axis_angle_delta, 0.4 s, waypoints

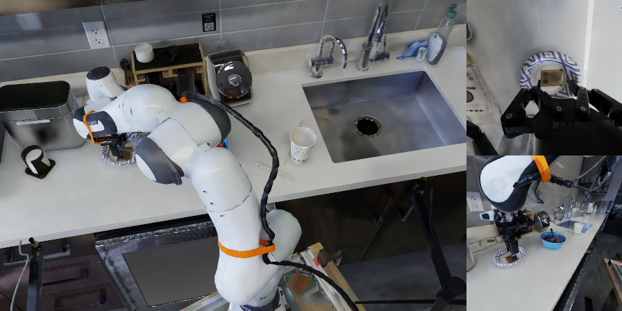R 635 180 40, -1 1 -100, -90 43 1, 71. Camera -343 236 1197, 54 -27 -80, -45 -90 0

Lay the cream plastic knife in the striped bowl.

position: -3.3 -5.3 5.9; rotation: -0.17 -0.04 -0.99 4.4
